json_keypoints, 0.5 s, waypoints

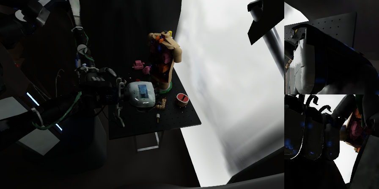R 428 -200 174, 25 85 -47, -97 22 -12, 12, tips 52 97 72, 53 60 76, 28 80 14, 41 79 -2, 54 79 -14. L 323 -56 160, 95 -30 -4, -25 -69 -68, 33, tips 39 -103 74, 39 -44 77, 23 -73 15, 37 -72 0, 52 -72 -12. Camera 352 -564 630, 14 64 -76, 97 -23 -2
{"right": {"points": [398.2, -301.9, 230.5, 443.9, -204.0, 175.9, 412.7, -196.9, 172.2], "thumb": [52.0, 96.9, 71.7], "index": [53.0, 59.6, 76.2], "middle": [27.6, 80.0, 14.3], "ring": [40.7, 78.9, -1.8], "little": [54.1, 78.8, -14.1]}, "left": {"points": [208.6, -20.1, 165.2, 316.7, -73.8, 141.8, 329.6, -37.6, 177.8], "thumb": [38.6, -103.0, 74.4], "index": [38.6, -43.8, 76.6], "middle": [23.3, -72.7, 15.0], "ring": [37.4, -72.3, 0.4], "little": [52.5, -72.2, -12.1]}}

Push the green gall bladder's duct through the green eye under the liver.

{"right": {"points": [379.4, -288.5, 226.5, 428.3, -181.4, 201.2, 409.6, -174.4, 203.0], "thumb": [52.0, 97.2, 71.8]}, "left": {"points": [212.2, -14.6, 191.4, 298.5, -101.0, 181.1, 321.7, -66.5, 209.5], "thumb": [38.6, -103.2, 74.4], "index": [38.6, -43.7, 76.7]}}
